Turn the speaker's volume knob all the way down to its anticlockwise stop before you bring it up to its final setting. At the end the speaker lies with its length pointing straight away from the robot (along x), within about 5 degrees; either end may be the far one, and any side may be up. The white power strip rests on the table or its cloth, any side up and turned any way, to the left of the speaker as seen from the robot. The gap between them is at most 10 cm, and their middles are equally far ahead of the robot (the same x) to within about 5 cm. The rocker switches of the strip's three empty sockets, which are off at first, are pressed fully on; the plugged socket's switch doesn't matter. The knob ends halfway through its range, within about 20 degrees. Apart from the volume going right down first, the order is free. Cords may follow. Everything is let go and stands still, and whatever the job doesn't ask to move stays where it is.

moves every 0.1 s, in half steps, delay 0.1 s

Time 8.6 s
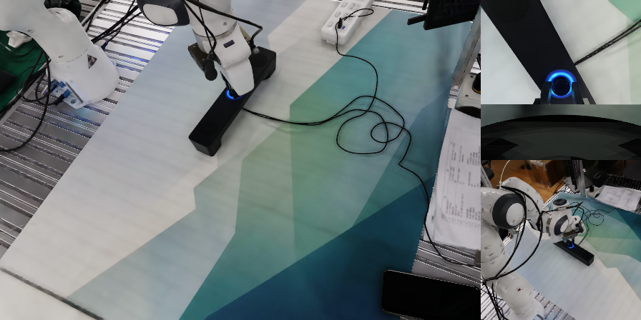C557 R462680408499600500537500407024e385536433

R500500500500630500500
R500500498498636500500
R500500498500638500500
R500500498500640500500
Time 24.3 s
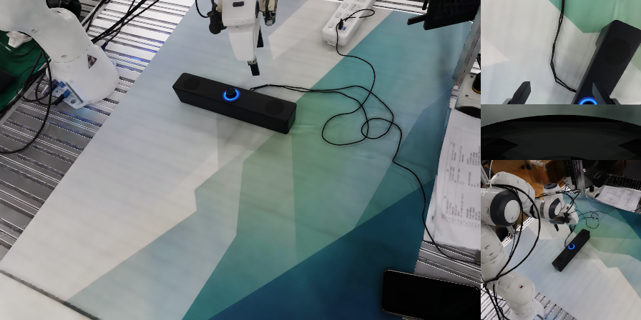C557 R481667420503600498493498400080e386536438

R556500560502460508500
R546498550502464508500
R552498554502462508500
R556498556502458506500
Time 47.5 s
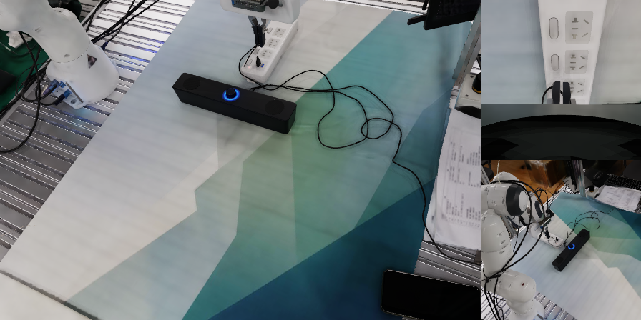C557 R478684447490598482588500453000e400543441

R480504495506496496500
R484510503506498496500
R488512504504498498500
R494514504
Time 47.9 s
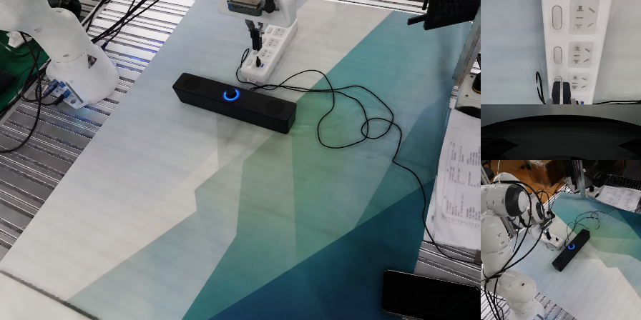C557 R476685446491598483589500453000e399542440

R496518504
R498522504504498496500
R498524504504498496500
R498520502
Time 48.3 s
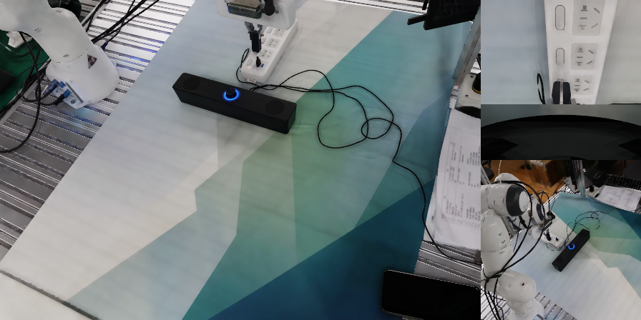C557 R476687447491598483589500454000e400543440

R498518502
R496518502
R496518502
R496518502
R496518502
R496518502
R496518502
R496484502504500498514
R496448502504500498507
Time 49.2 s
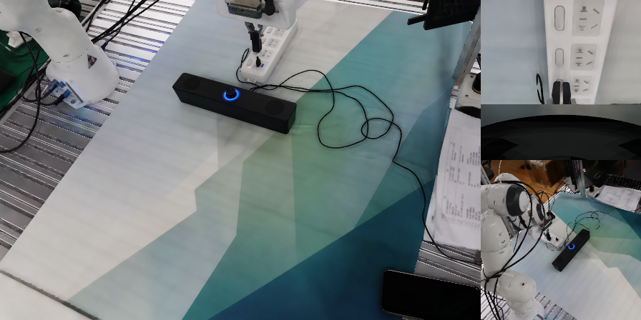C557 R476687447491598483589500455004e399542440

R494414500504500496508
R490382496
R477372475506498496517
R462374455510498496514
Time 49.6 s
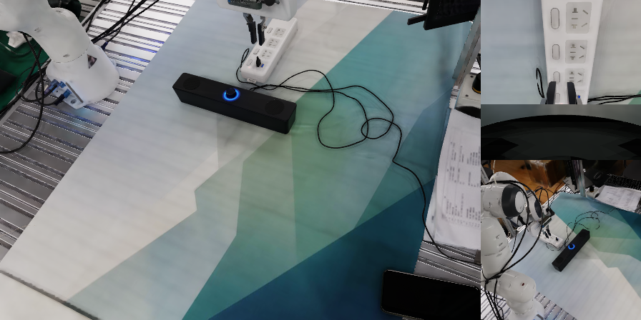C557 R478675446492598483589499453018e393539442

R445400434512498496521
R435422422514496495515
R440452438510496496507
R440460438512496496515
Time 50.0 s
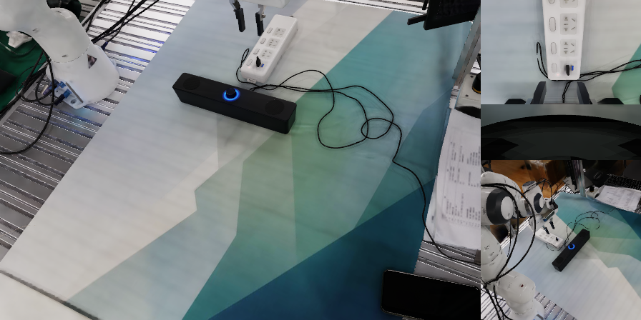C557 R474663436495599488588499453039e380534443

R442462440512496496515
R450468452512496496507
R450464446510498494515
R452464450510498494514
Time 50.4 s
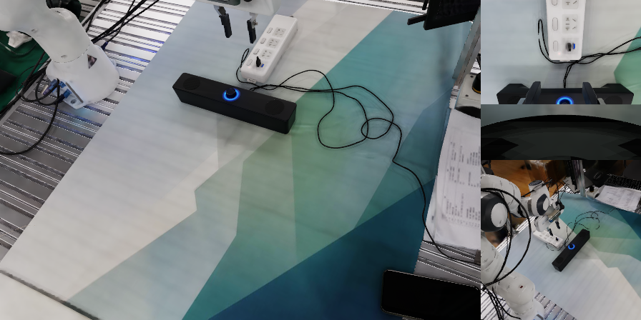C557 R469659427496600492589500454060e372532444

R452464452510498494507
R461472465510496496500
R463476471508496496515
R467478477508496496515
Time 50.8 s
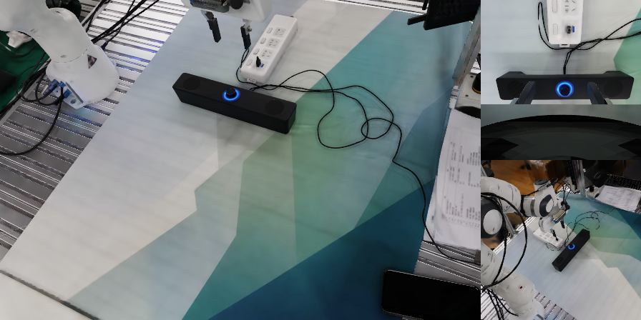C557 R465655421497600495589500454074e367532444

R467480479508498496508
R469482481508498496500
R471484483508498496500
R473484487508498496500
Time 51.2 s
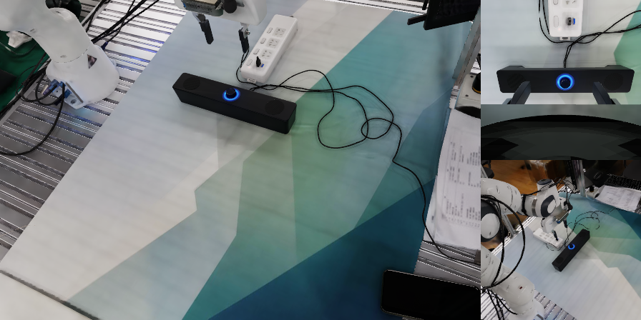C557 R463653417498600496589500453080e365531444

R473486487506498496500
R473484487506496496500
R476486489506496496500
R478488495506498496500
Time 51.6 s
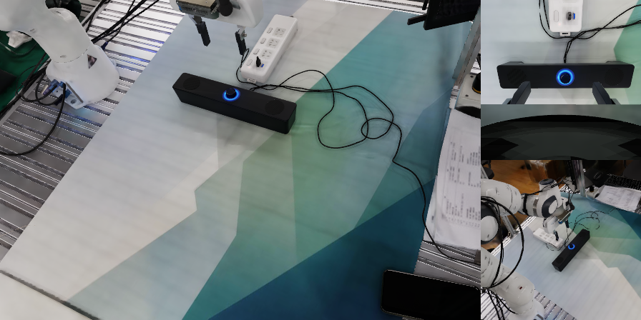C557 R462652415499600497589500454080e363531445

R482492499506498496500
R482494503506498498500
R484494503504498498500
R484494503
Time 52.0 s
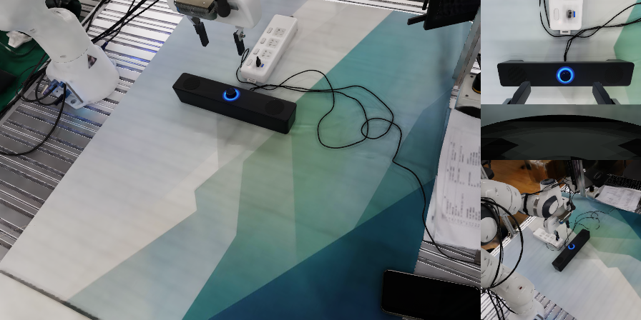C557 R461652414499600498589500454080e362531445

R484494503
R484494503
R484494503
R484494503
R484494503
R486494503
R490494502
R494496502
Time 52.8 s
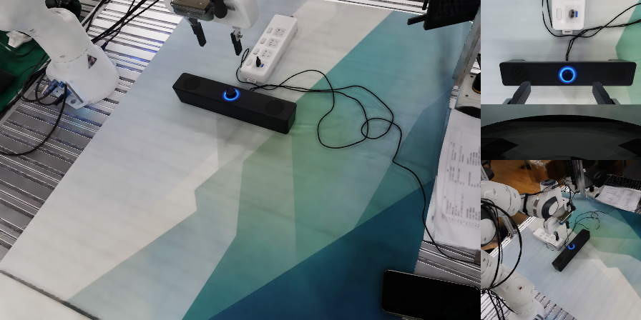C557 R460651414500600499589500454080e361531445

hold
hold
R502502502
R504502500
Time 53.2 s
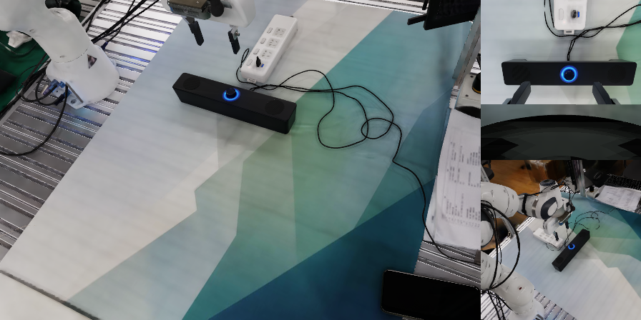C557 R459651415500600499589500454080e359531446

R504502500
R504502500
R504502500
R504502498
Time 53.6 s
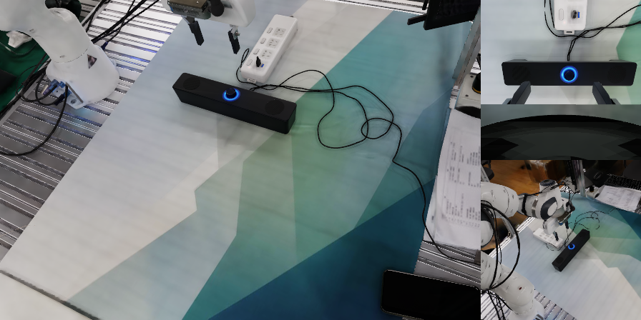C557 R459651415500600499589500455080e359531446

R504502498
R504502498
R504502498
R504502500
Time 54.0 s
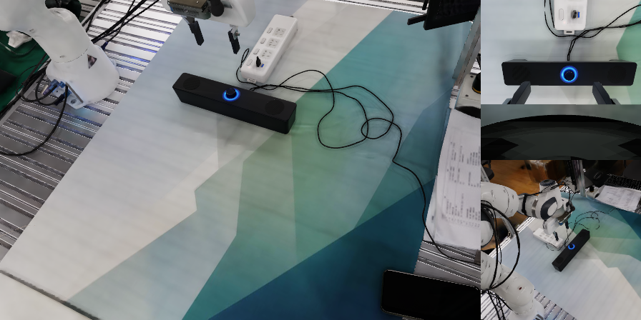C557 R459651415500600499589500454080e359531446

R504502500
R504502500
R504502500
R504502500
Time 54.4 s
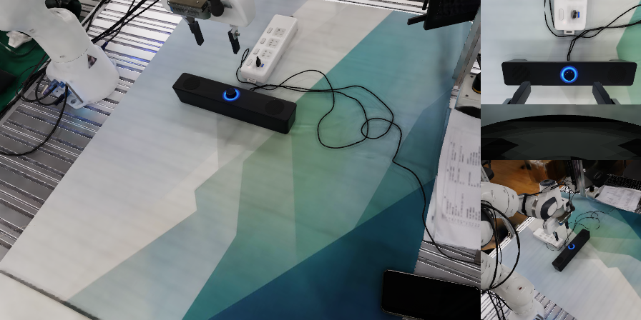C557 R459651415500600499589500454080e359531446

R504502500
R504502500
R504502500
R504502500
R504502500
R504500500
done
